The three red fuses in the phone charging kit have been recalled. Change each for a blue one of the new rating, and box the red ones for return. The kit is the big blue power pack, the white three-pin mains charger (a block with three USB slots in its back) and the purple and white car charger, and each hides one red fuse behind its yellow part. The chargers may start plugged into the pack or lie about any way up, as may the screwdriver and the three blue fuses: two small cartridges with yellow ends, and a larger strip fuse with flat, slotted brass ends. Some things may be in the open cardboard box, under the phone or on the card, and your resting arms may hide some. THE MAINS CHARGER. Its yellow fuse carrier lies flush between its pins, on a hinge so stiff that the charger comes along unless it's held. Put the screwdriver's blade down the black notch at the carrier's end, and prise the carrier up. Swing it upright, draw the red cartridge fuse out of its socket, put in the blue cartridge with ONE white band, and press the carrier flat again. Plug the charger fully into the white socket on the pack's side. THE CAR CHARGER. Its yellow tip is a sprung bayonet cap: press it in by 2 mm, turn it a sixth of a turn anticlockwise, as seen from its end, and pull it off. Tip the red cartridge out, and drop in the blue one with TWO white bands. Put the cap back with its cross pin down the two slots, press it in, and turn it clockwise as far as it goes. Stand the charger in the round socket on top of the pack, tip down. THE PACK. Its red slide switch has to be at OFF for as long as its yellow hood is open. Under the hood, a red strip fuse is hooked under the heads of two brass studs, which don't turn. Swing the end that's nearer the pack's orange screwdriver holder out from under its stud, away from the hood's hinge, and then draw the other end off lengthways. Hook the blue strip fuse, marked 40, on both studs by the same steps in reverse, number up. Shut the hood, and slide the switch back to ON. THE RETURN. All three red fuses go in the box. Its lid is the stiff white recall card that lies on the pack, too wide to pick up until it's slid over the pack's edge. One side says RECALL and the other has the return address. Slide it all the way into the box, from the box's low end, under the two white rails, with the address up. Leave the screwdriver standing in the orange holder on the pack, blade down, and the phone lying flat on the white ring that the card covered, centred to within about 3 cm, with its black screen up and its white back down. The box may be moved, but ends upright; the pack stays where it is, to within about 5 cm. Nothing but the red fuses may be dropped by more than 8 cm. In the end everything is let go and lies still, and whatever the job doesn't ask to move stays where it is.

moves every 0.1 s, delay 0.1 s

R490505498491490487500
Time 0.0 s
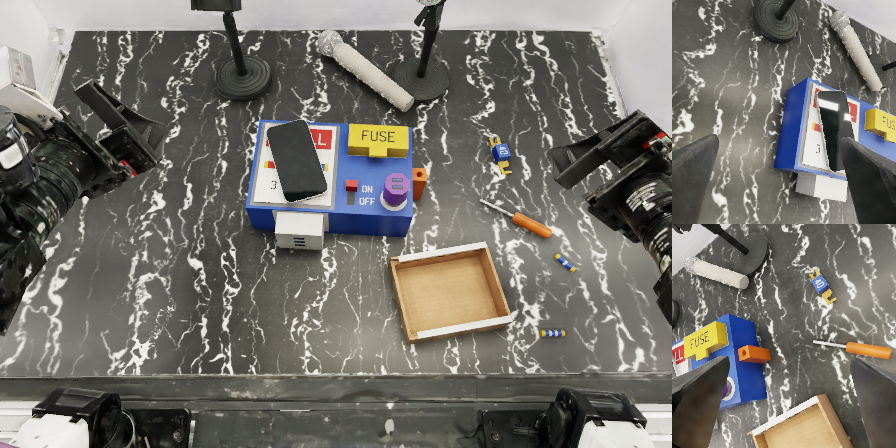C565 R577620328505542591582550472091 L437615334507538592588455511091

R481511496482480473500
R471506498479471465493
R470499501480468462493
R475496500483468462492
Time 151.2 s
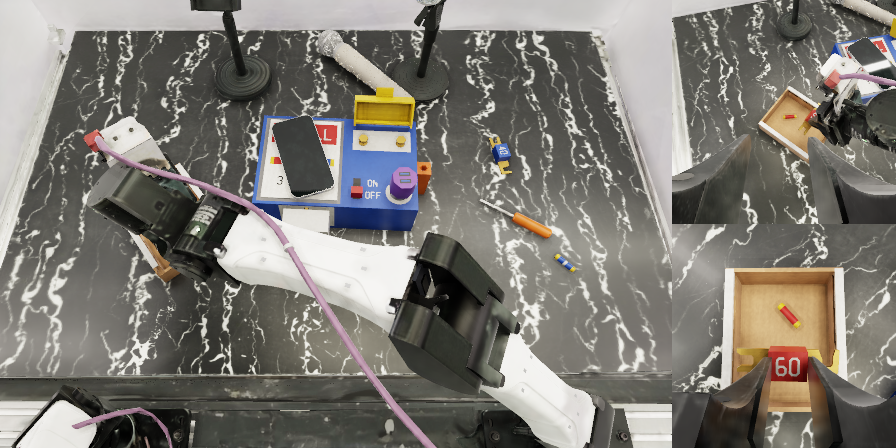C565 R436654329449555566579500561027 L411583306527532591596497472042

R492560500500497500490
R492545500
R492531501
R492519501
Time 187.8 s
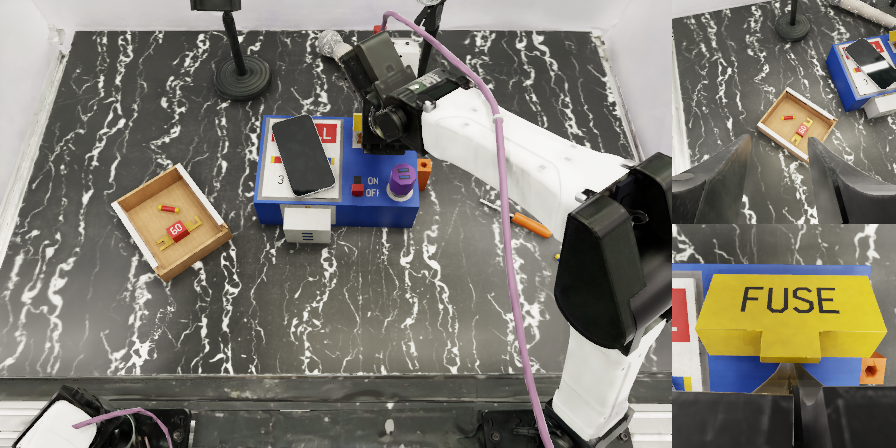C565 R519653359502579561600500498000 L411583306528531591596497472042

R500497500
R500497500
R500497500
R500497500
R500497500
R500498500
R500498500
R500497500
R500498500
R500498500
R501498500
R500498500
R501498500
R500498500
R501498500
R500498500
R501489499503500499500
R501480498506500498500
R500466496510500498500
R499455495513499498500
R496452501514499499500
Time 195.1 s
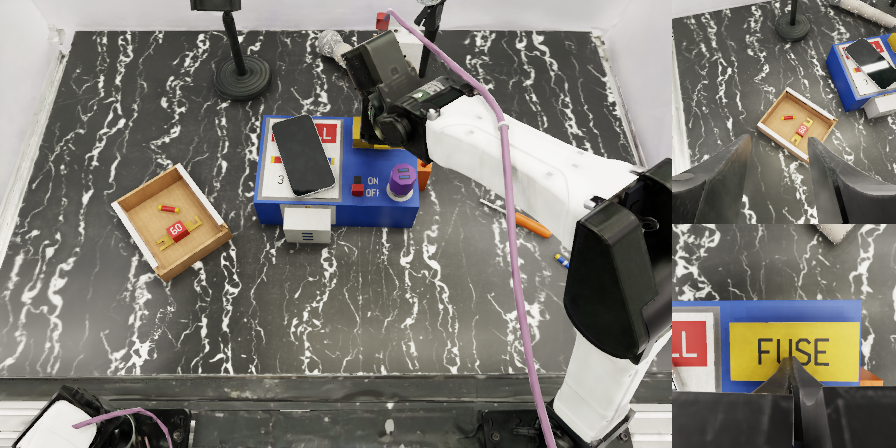C565 R518649365501570572600502496000 L411583306528531591596497472042

R499535490492499498500
R499536490492499497500
R500536489492498497500
R500536489491498497500
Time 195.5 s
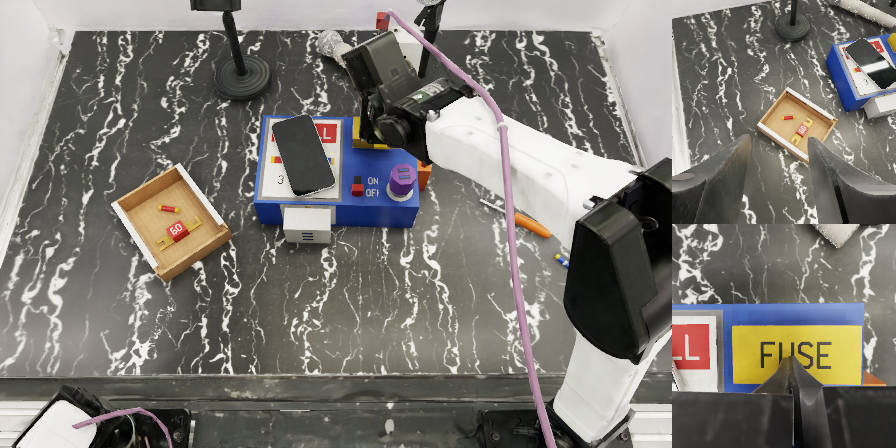C565 R518649365501568573600503496000 L411583306528531591596497472042

R501536488491498497500
R501537487490498496500
R501537487490498496500
R500500500500500500500
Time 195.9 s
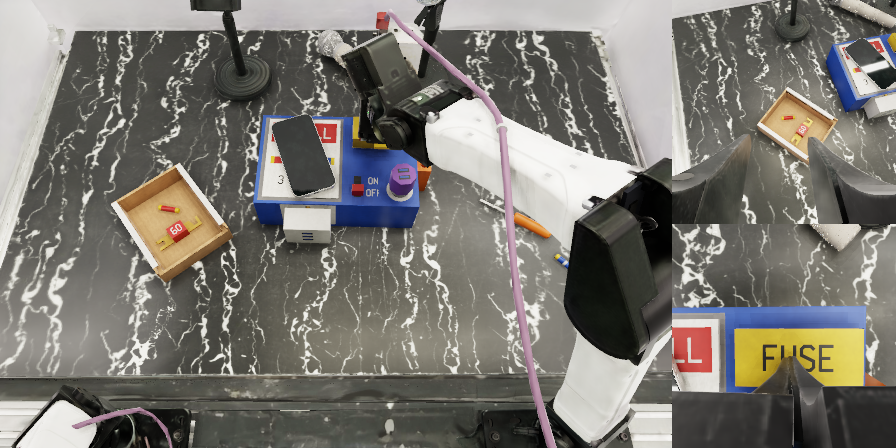C565 R518649366500568574600504496000 L411583306528531591596497472042

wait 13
R503496497498501499500
R505491495497502498500
R501484484497502499500
R497476474497502499500
R490477459497502499500
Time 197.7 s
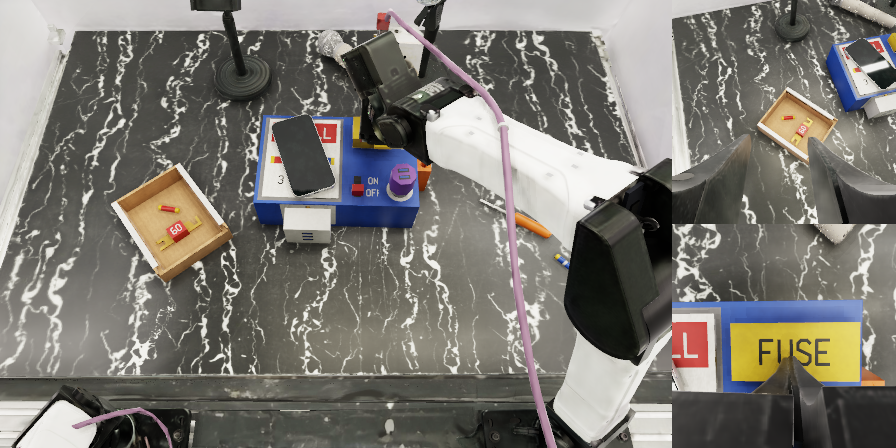C565 R518648363502570571600502495000 L411583306528531591596497472042

R486478448497502499500
R483484444498501500500
R485494444497501500500
R492512452496502498500
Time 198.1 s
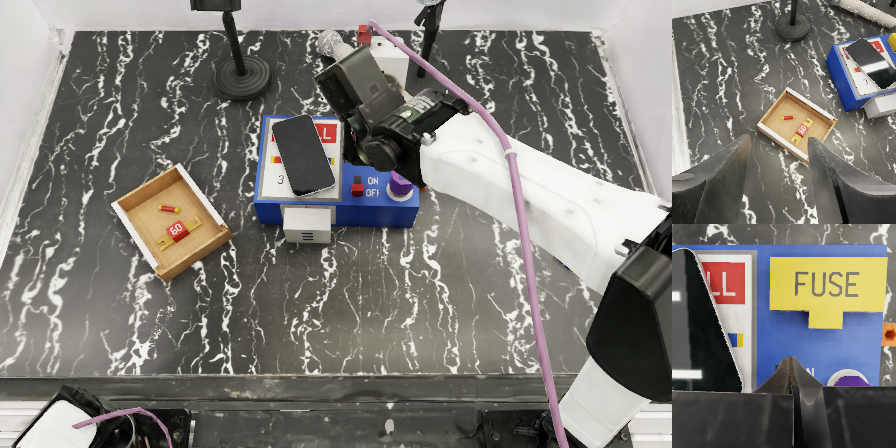C565 R510642347498572570600504499000 L411583306528531591596497472042

R497524461496502496500
R503525474497503495500
R505518483498503496500
R504505494501504498500
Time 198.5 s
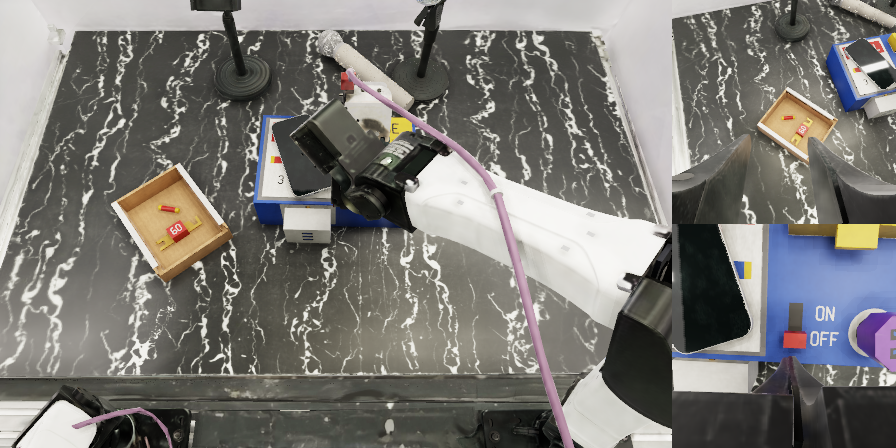C565 R508650336499575566600501500000 L411583306528531591596497472042

R505500499502503499500
R505499500502503499500
R505499500502502498500
R504497501502502499500
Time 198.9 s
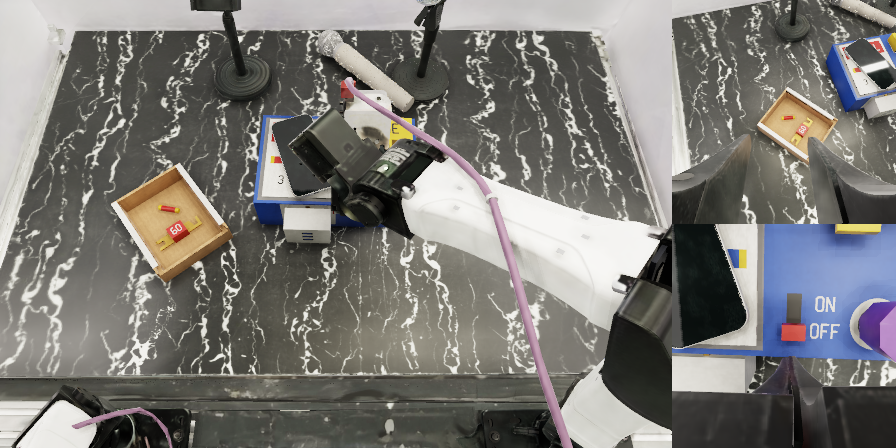C565 R508650335500576565600501499000 L411583306528531591596497472042

R503496501502502499500
R503497501
R502497500
R501498500
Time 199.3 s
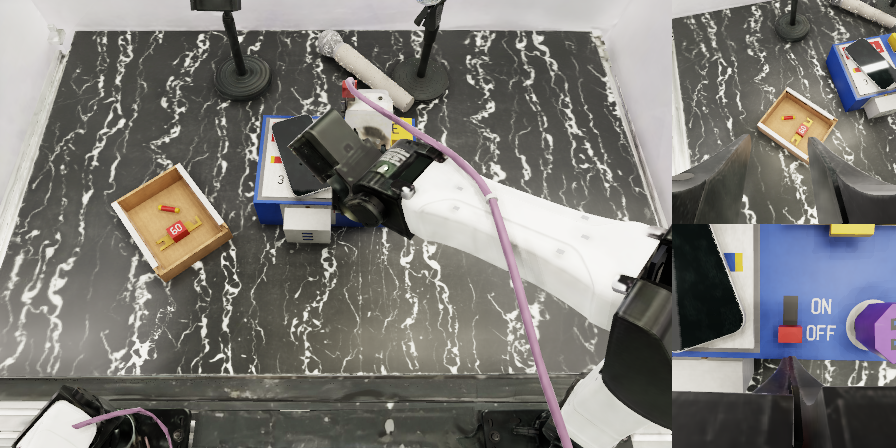C565 R509650335502575566600500498000 L411583306528531591596497472042

R501498499
hold
hold
hold
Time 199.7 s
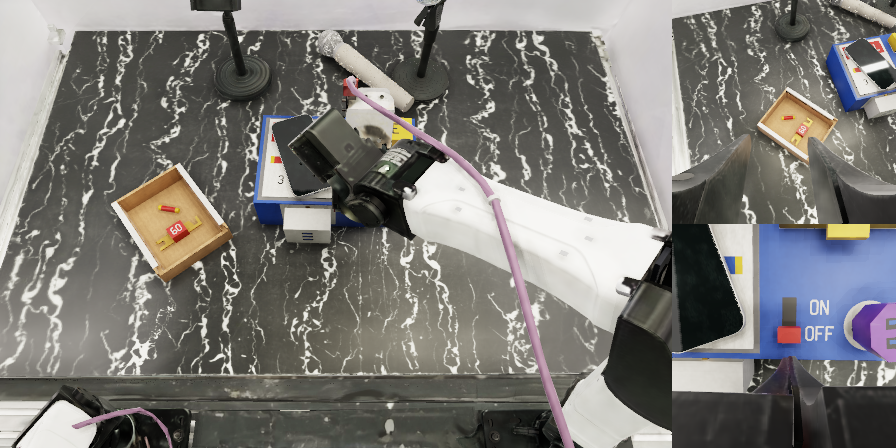C565 R509649336502574567600500497000 L411583306528531591596497472042

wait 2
R500514499
R500527499
R499525500
R496516503
R492505507
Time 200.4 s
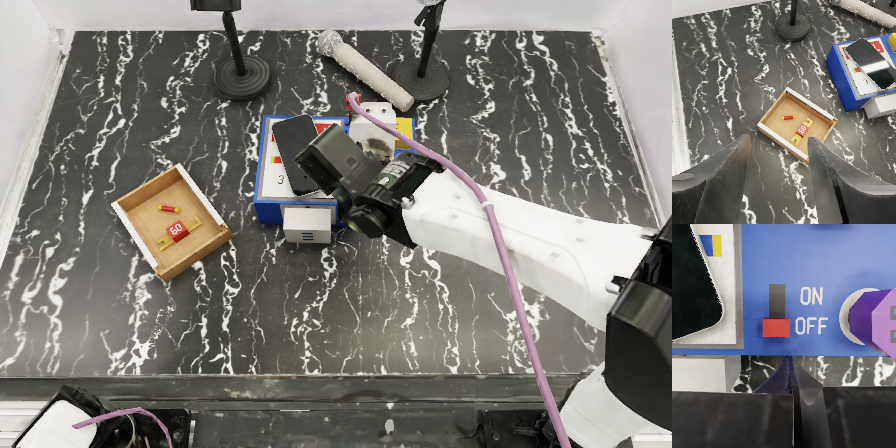C565 R511655334503575566600498498000 L411583306528531591596497472042

R492504508501499502500
R494505513
R495505518
R495505524
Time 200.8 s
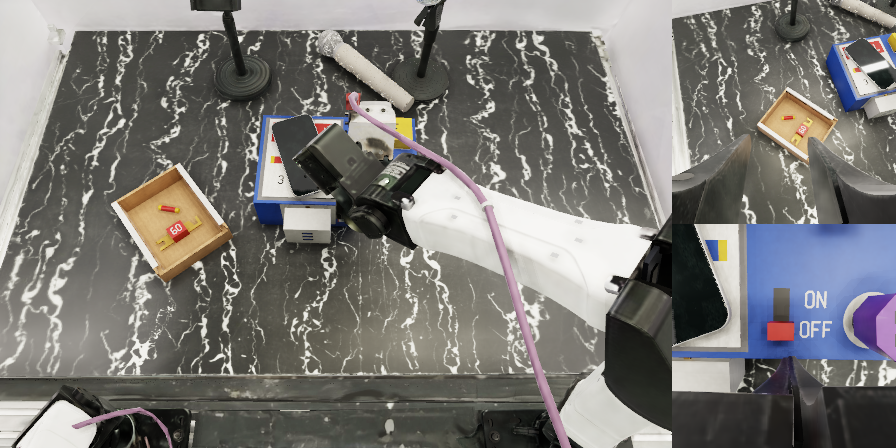C565 R510655334503575566600499498000 L411583306528531591596497472042

R494504529
R493502532
R492501532501498502500
R491501525501498502500
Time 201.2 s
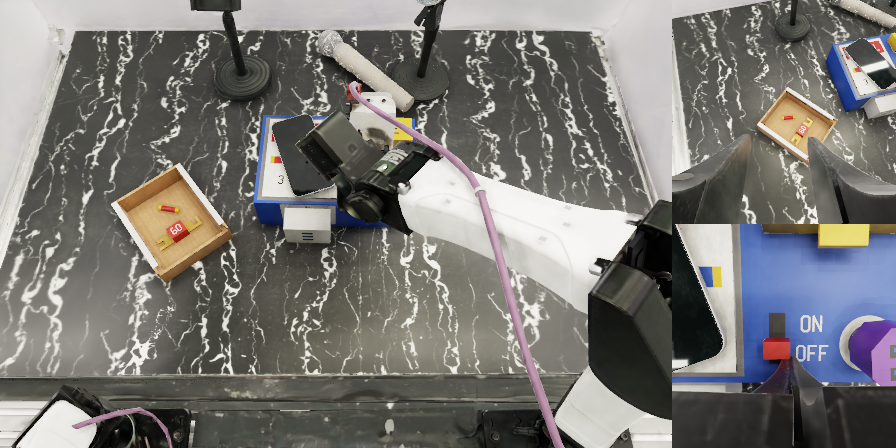C565 R511655340504575566600498496000 L411583306528531591596497472042

R491502519501498502500
R491502514501498503500
R491501513501498503500
R491502513501498503500
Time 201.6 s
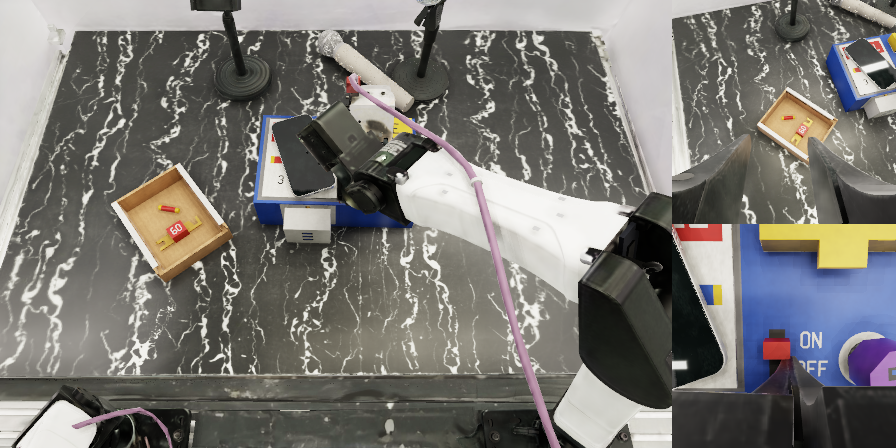C565 R511655342505575566600497496000 L411583306528531591596497472042

R491502513501498503500
R492501512501498503500
R494501508
R494501508
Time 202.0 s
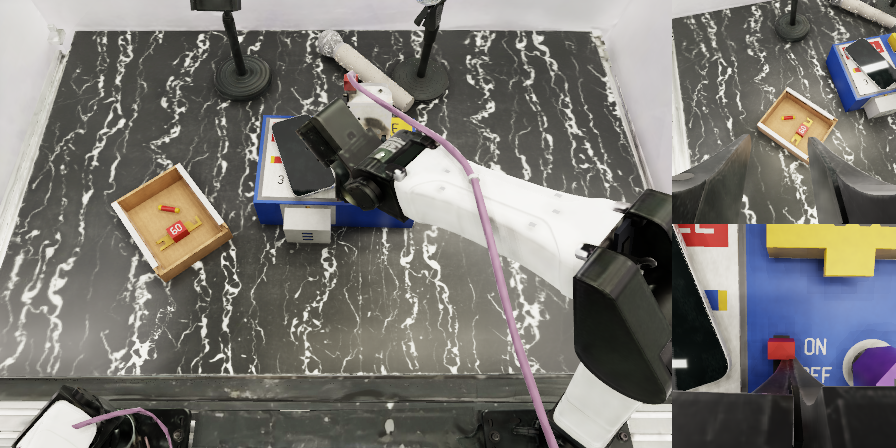C565 R510655343503575566600497498000 L411583306528531591596497472042

R494500508
R494500508
R498498495499501501500 L503511501490495496540
R502496482497502499500 L507522502479489491540
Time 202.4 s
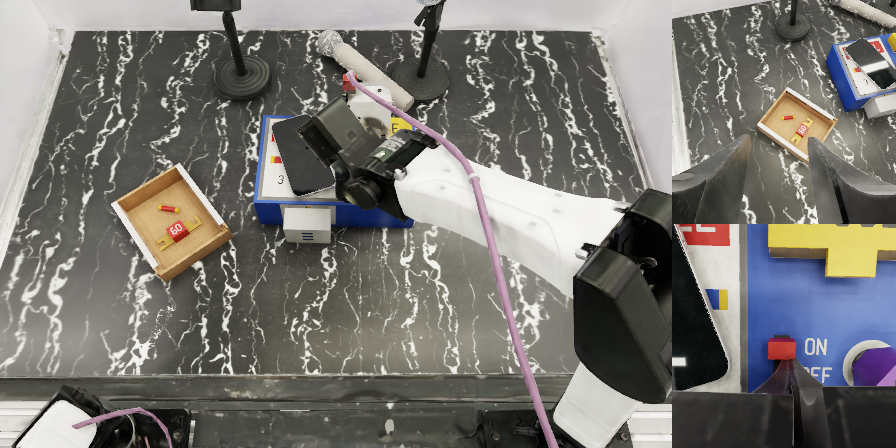C565 R510655343503575566600497499000 L411583306527532591596496472053

R504478472496501497500 L526534507470489489536
R506461462494499496500 L540541511465489490509
R510443448490490494500 L549544514465488494505
R514431440487482494500 L547545517467485499500
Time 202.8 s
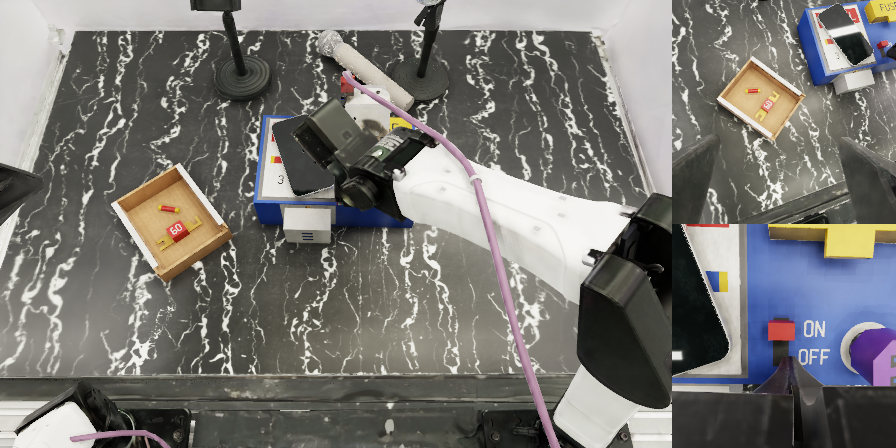C565 R510650337504578563600495501000 L429593308537555575593478470089

R538445450479473493540 L544544520473480505500
R559466462471466490540 L543543526478478509500
R578490476468461492540 L546543530486477512500
R587502484467458496516 L548539533494477513500
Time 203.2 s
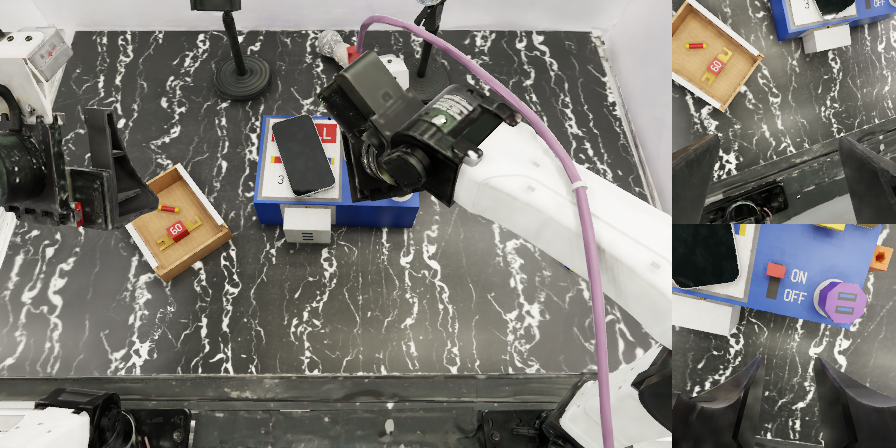C565 R522633332492587550597495524042 L449607311532577555595477478089

R582503484476453507511 L552537534503478512500
R574496483484450517505 L555531533511480510500
R570491489502451524500 L555532534517482507500
R568491494514452528500 L554534534521484505500
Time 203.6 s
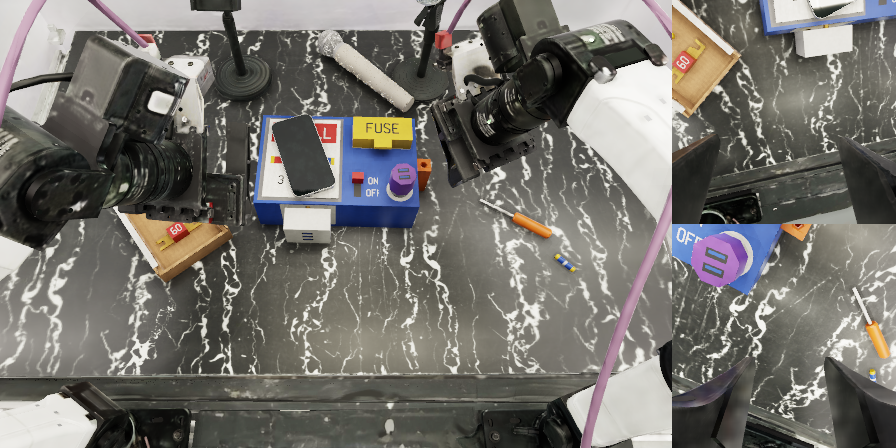C565 R553633336473592529585508552053 L469621315518582555598489485089

R566507497526459526500 L546538534522485502500
R561517505536465525500 L541539534523487500500
R542543500537472522500 L533540534522488499500
R525556500537477519500 L528541533521489498500
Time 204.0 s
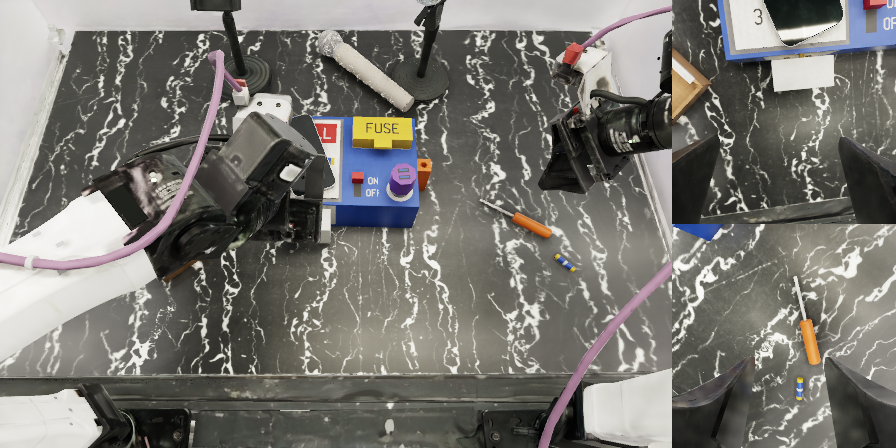C565 R581641337448576539569511572053 L483638320510576565599497489089

R505562496531482517500 L521541529518491499500
R495561494525486516500 L516541524516492500500
R491545496518490514500 L511528519513493500500
R490530496513493512500 L508517516511494499500
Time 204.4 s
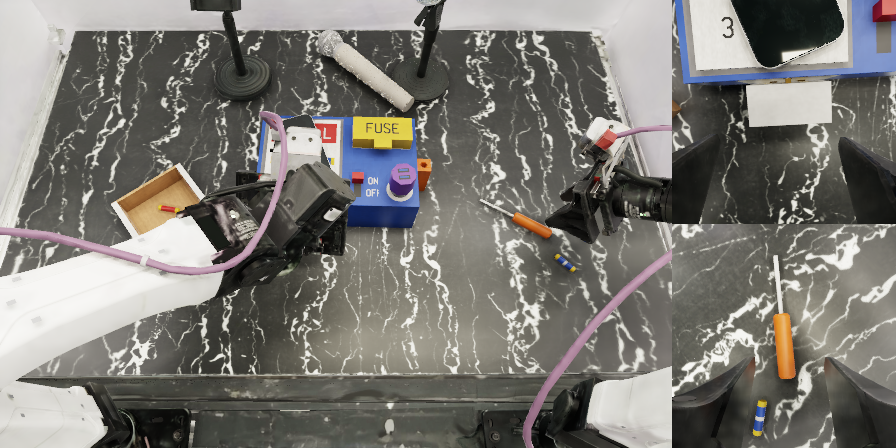C565 R586663333435560546560504580053 L488655324505571570600501492089

R489509499510495509500 L505503513510494498500
R486499499507496508500 L502496511509495498500
R484497495503497508500 L500496508507495499500
R483498491500497509500 L498498506506495500500
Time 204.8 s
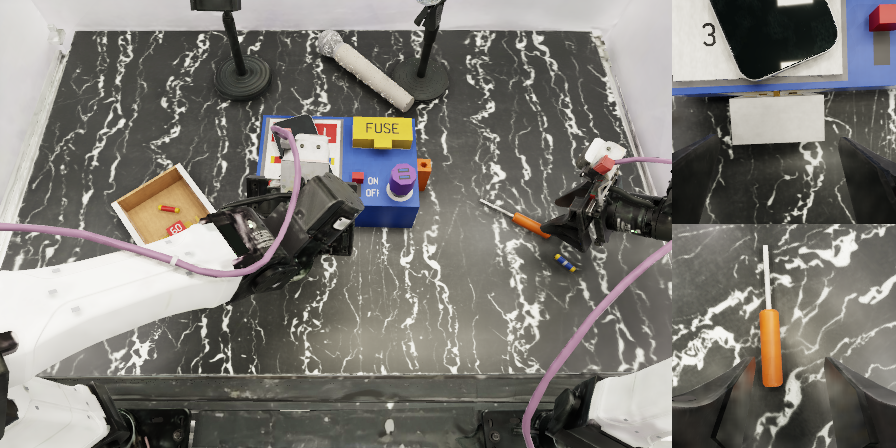C565 R587666336434556550558495581053 L490656326506568573600499493089

R483499489499497509500 L497498505505495501500
R483499488498497509500 L497499505505496501500
R484499489498498509500 L497499504504496501500
R488499491498499507500 L497500503503497501500
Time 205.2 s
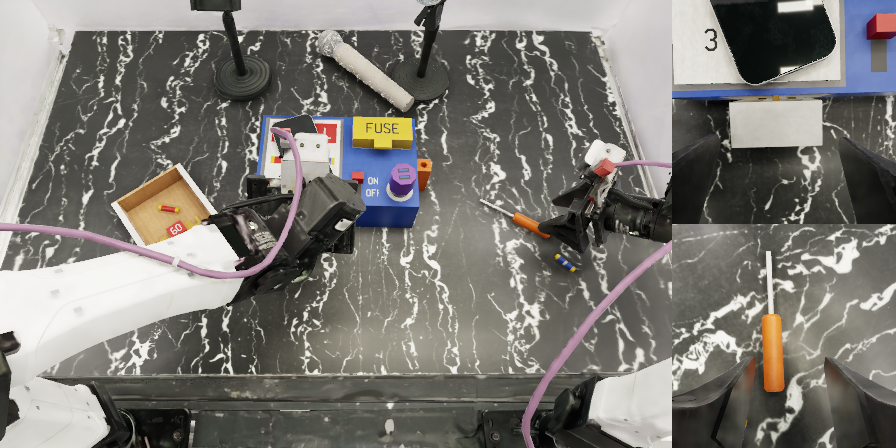C565 R585666334431553550557497582053 L489656327504566575600500495089

R492498494498499505500 L497500502
R496498497
R498498499
hold
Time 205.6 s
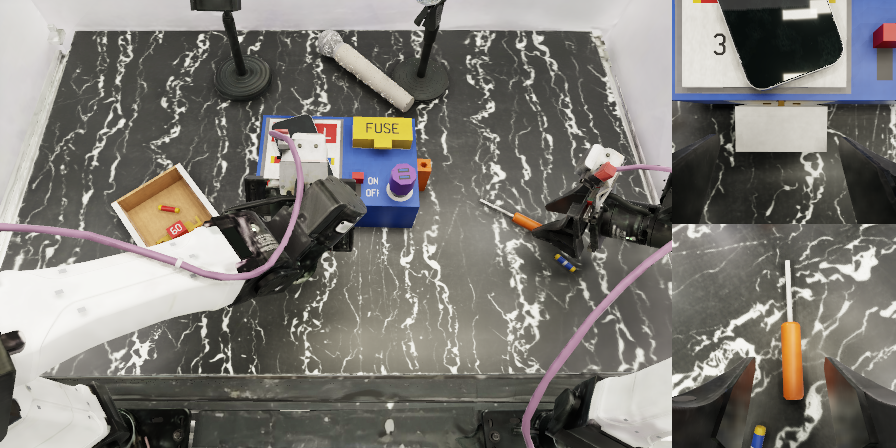C565 R583666333428550548556501583053 L489655327502564577600500497089

R502499502
R502499502
R502499502
R502499502
R502499502
R502499502
R502499502
R502499502
R502499502
R502499502
R502500501
hold
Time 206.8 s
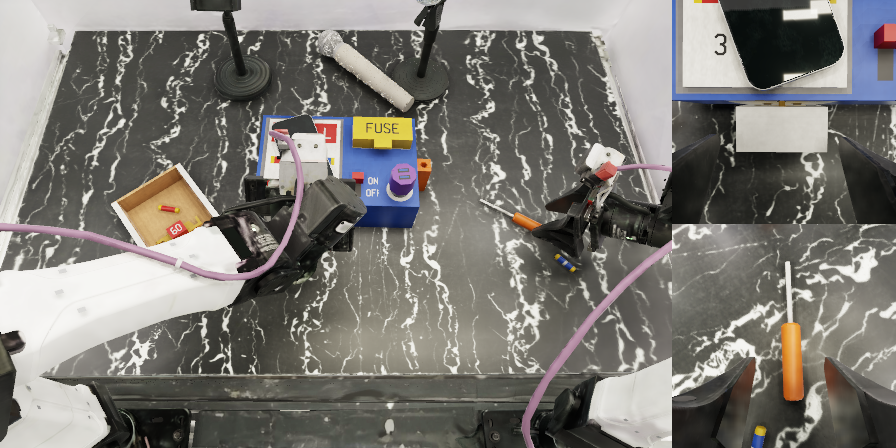C565 R583665333428550548556501583053 L489655327502564577600500497089

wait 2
L502504503502501499500
L504507507504501499500
L504512508505501499500
L505513510505501499500
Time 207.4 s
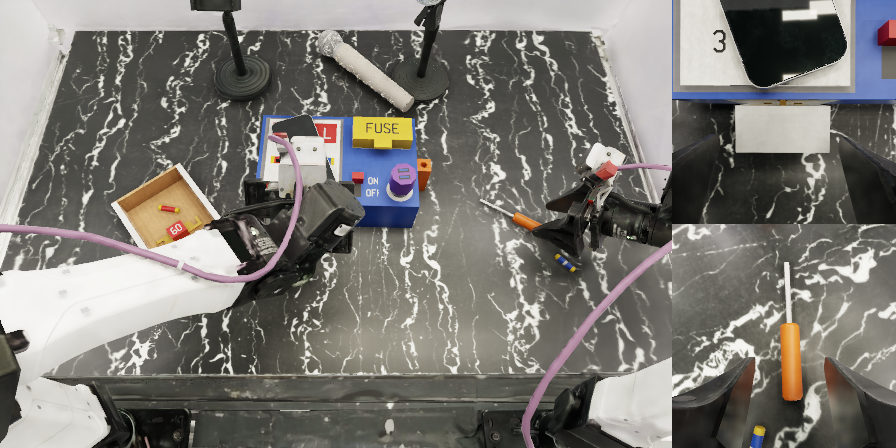C565 R583665333428550548556501583053 L489658327503563577600500497089

L504514511504501500500
L504512513504500500500
L502512513503500500500
L499514512502500501500
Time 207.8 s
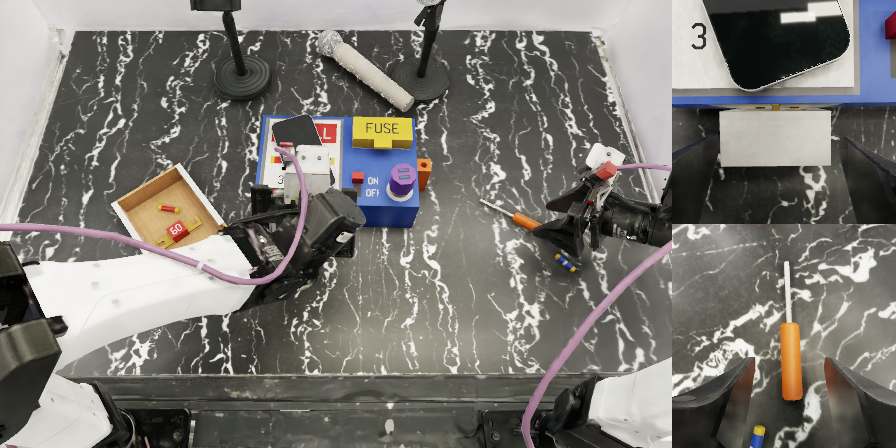C565 R583666333428550548556501583053 L490663329503563578600500496089

L497509510
L498504509
L500499507
L500498506
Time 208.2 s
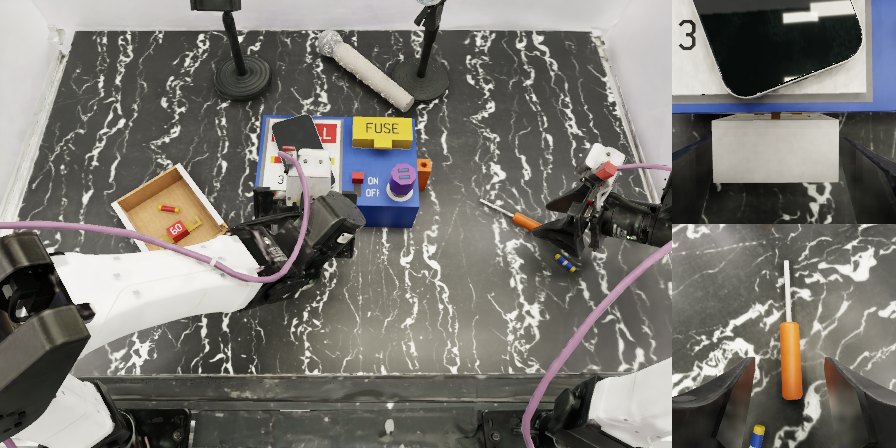C565 R583666333428550548556501583053 L490666330503563578600501496089

L499498506
L499498505
L499499505501500500460
L499499503501500500460
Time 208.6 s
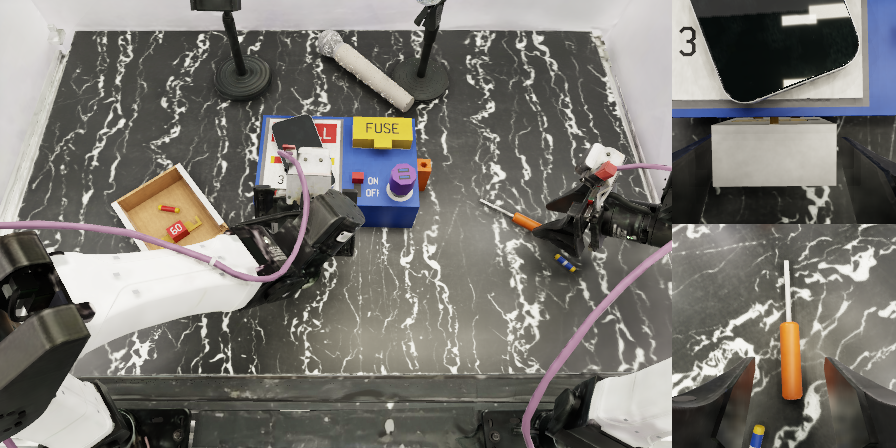C565 R583666333428550548556501583053 L490666330503562579600501496078

L500500502500500500460
L501500502500500500460
L501500502500500500460
L501500502500500500460
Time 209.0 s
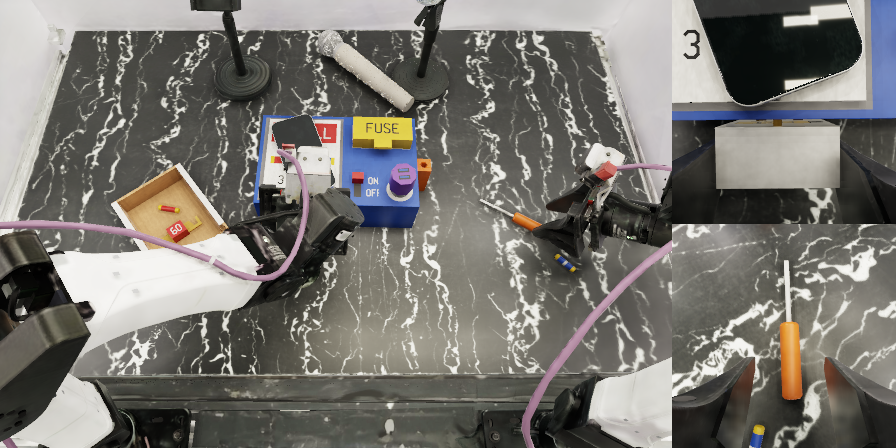C565 R583666333428550548556501583053 L489666331502562579600501496072

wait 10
R496506505501498500500 L500500494500499499490
R493513509503496500500 L500500487
R490520510502495500500 L499501481
R488524511501495501500 L498501475
R490519509502496501500 L498501470
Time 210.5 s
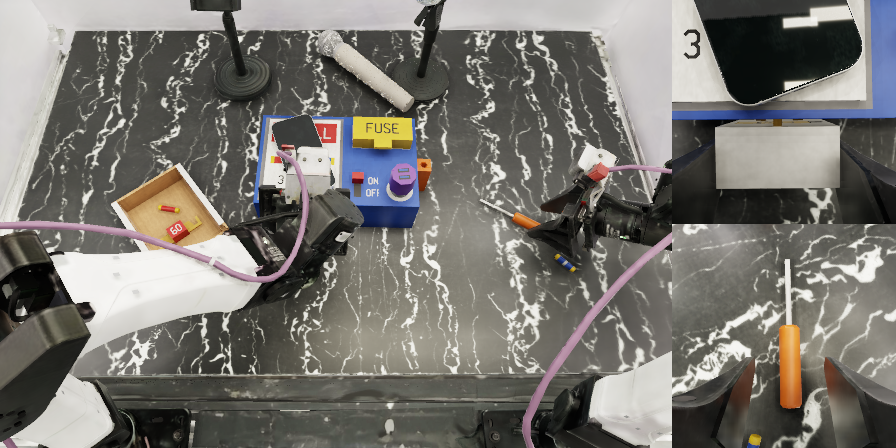C565 R581670334427550546554502584053 L489666331502560580600501496072

R493514508 L498502464498500500490
R494510505 L498502464497501501490
R493510503501500501500 L498501473496501501490
R492509499 L498498484
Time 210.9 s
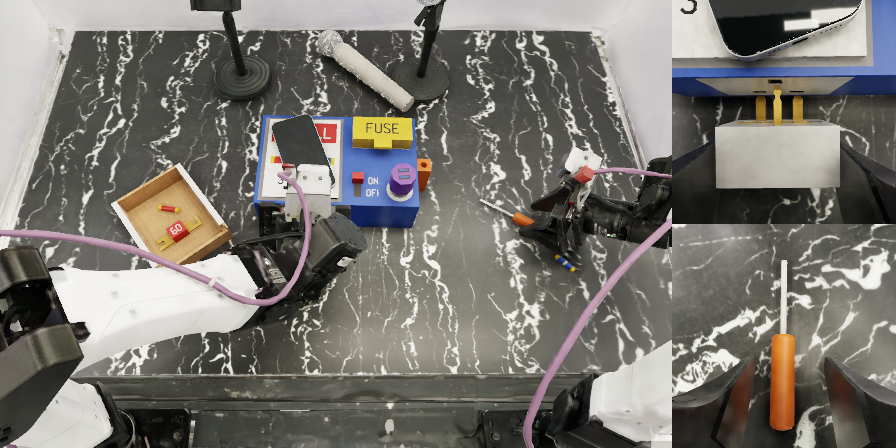C565 R580673337426550546552498586053 L489668323502561579600503495072

R493509497498500502500 L499492493
R494508496498500503500 L499492493
R495507496498500502500 L499492493
R495507496498500502460 L499492494
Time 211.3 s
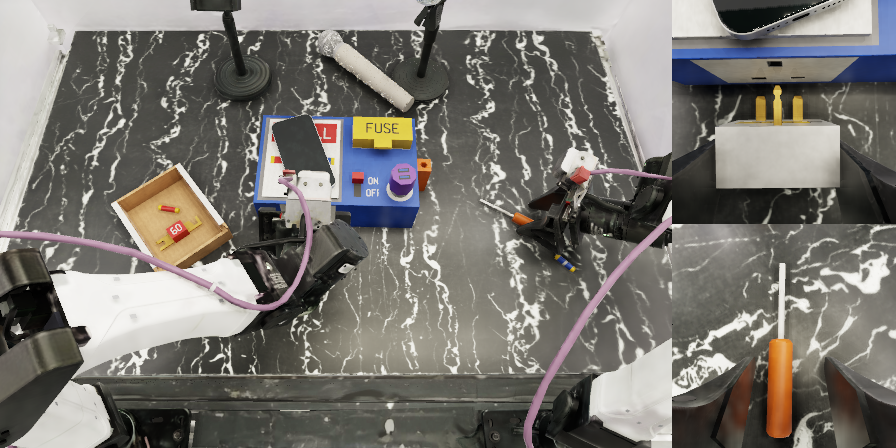C565 R580674337426550545552498586053 L489668322501562578600503496072

R495505496498500502460 L501492496
R495505496498500502460 L503493500502500497490
R496504497498500502484 L504493503503499497490
R496504496498500502485 L504495504503499497490
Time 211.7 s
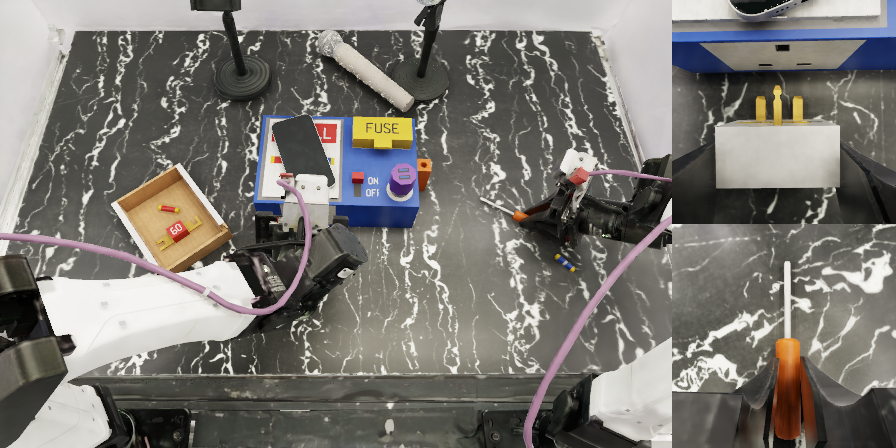C565 R579674337426550546552499585016 L488667320501563577600503496072

R496504496498500502485 L504496503502500498490
R496504496 L503497504
R497504496 L503497504
R497504496497500501490 L502497503
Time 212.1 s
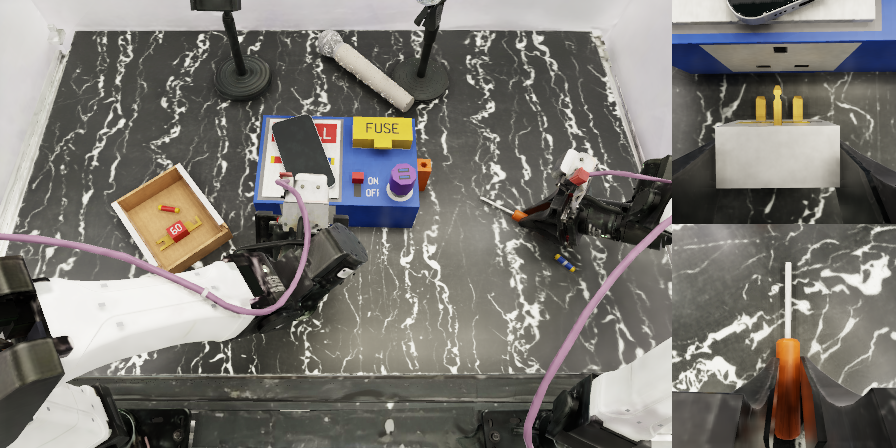C565 R579674337426549546552498585016 L489667321502563578600502496072

R497504495497500501490 L501498502
R497504495497500501490
R497504495497500501490
R498504495497500501490
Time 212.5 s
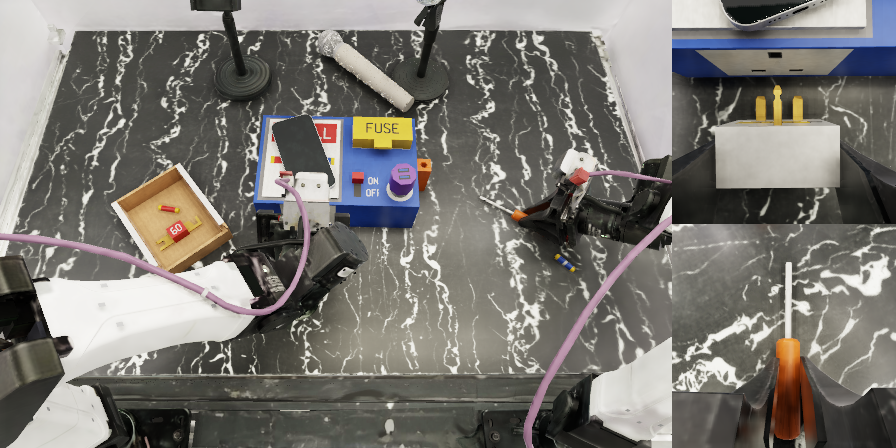C565 R579674337426548546552498585016 L489666321503562578600500496072

R498504495497500501490
R498504495497500501490
R498504495497500501490
R498486495497500500490 L493497484496503506490
R498469495497500500490 L487494467492506511490
R498469496 L489469464489514512490
R502470501 L493448469487520512490
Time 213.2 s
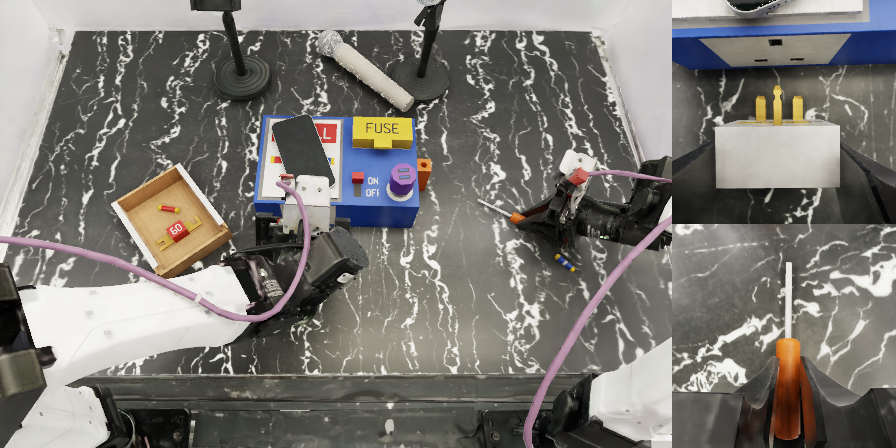C565 R577672334424549543551505586016 L488663315504564576599505491072

R507476508504500497490 L498429484487526510490
R508482509504500497490 L503421492487530508490
R508483510504500497490 L500424495488535509490
R508484510505501497490 L498431493488538511490
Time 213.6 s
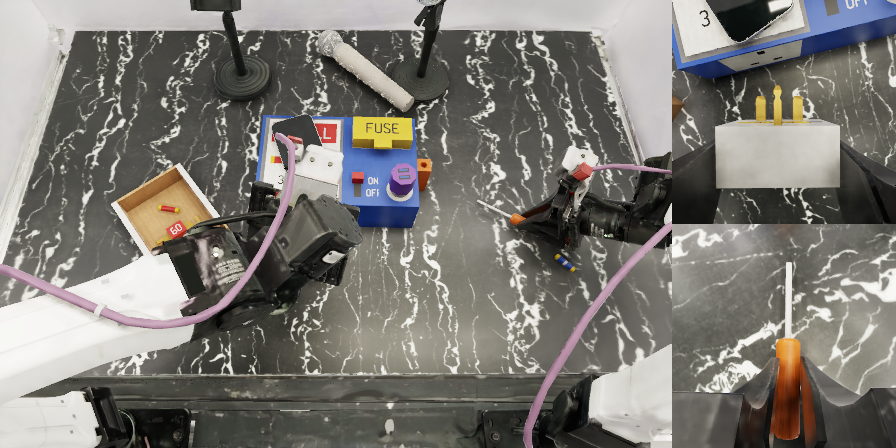C565 R577670334424549542551506586016 L491636315520567571595505468072

R508485509505501497490 L504432493493543509490
R506489506504500497490 L511427495497547506490
R504493504503500498490 L518432503504551503490
R502498502 L523438512510553501490
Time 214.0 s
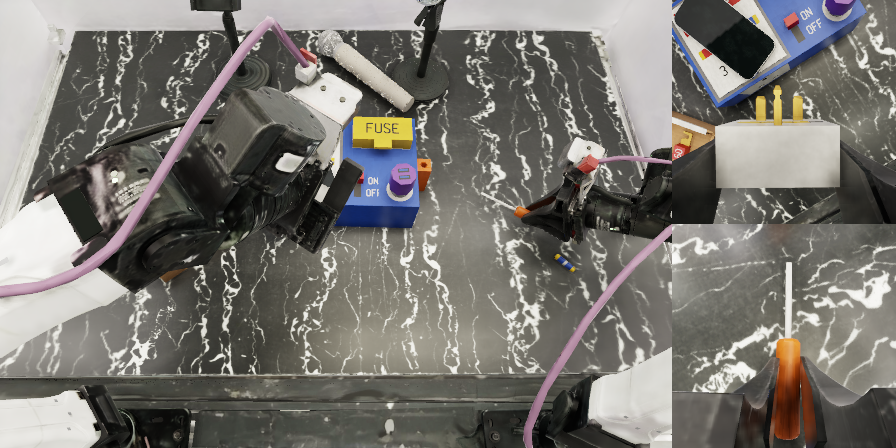C565 R578666336425549544551502586016 L491609317541567562577510437072

R497502494496501502490 L528460522515553501490
R493502487492501505490 L533477529518553502490
R492475488491503507490 L537489533522552500490
R492448490492505509490 L542487538527551496490
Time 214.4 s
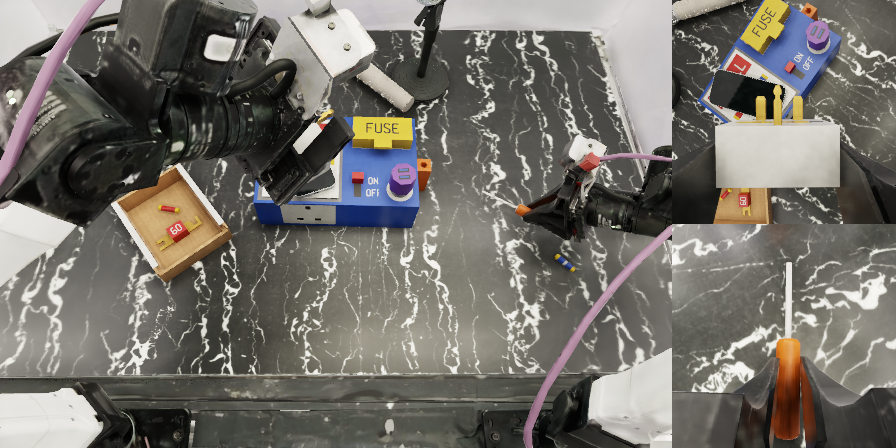C565 R577666335424549543551505586016 L494599326561561550546524414072

R493423495493507509490 L544483539532550492490
R494411498495508510490 L544482539536549490490
R491412497492508514490 L543483538539547489490
R488417495490508517490 L541487537540545489490
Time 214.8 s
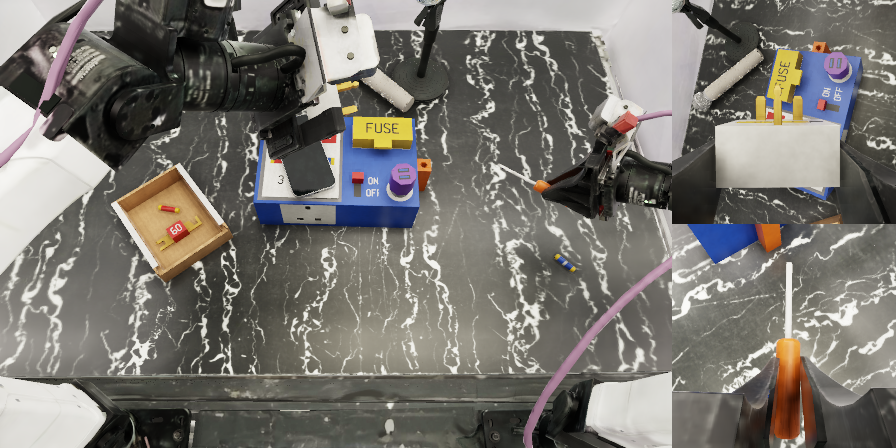C565 R578639337427548548557504582016 L500597338579548539513548413072

R485417503492509519490 L538492535540542489490
R482415510496510519490 L535494533540540489490
R460426508496509524490 L531498529536535490490
R440438505494507528490 L527500526532531491490
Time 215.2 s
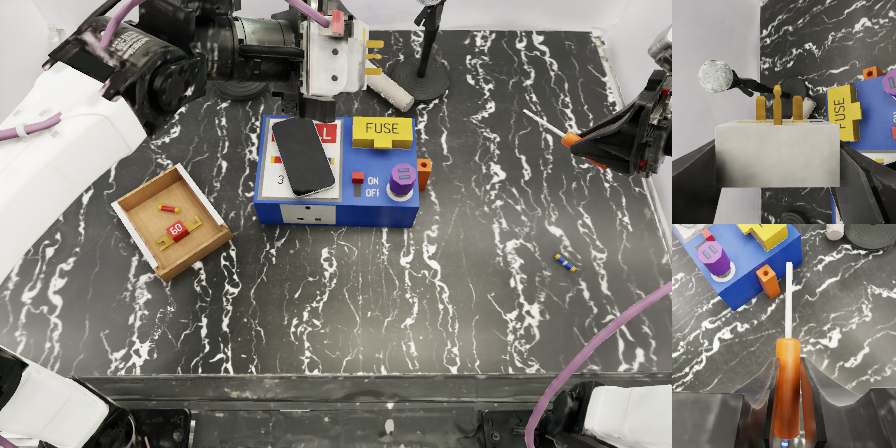C565 R576615339427541555564512575016 L507597351590533527493574433072

R420459501493503532490 L522499517524525492490
R414475502492502535490 L517496510517520492490
R420493505491502531490 L513490502512516493490
R425501510492501526490 L510485497509513493490
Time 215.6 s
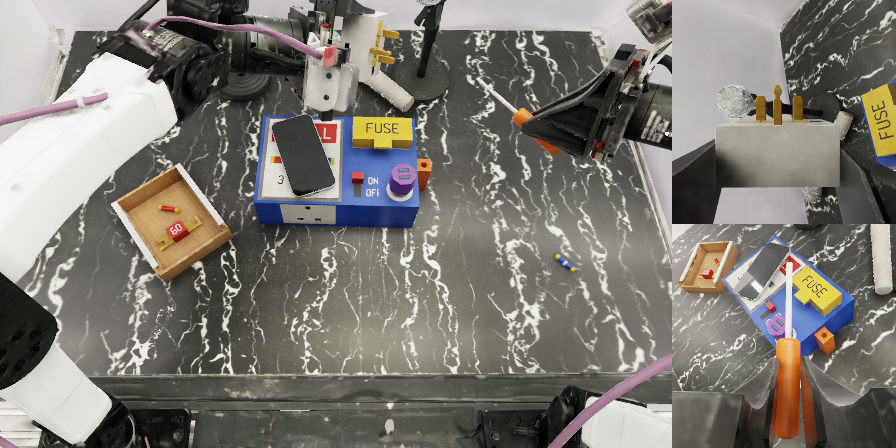C565 R549607335418525552557535574016 L510601357594528520486584447072

R440501517495502518490 L509486496506511493490
R457497523499503512490 L508489496504510494490
R476496525501505507490 L508490496503510495490
R486502523501505504490 L507492496502509495490
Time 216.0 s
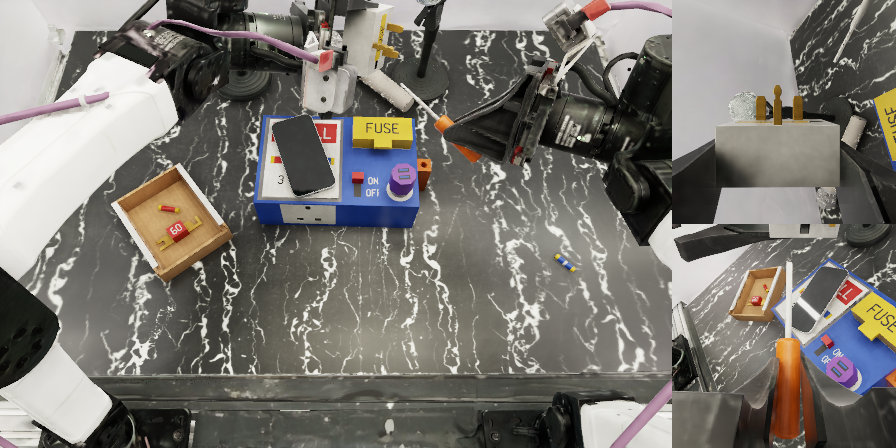C565 R532608336414517547549547573016 L511599357595526518486586451072

R494503518501505502490 L507493496501508496490
R496501513502503502490 L505496496501507496490
R498501511502503502490 L504497495500506498490
R499501511502502501490 L503498496500504498490
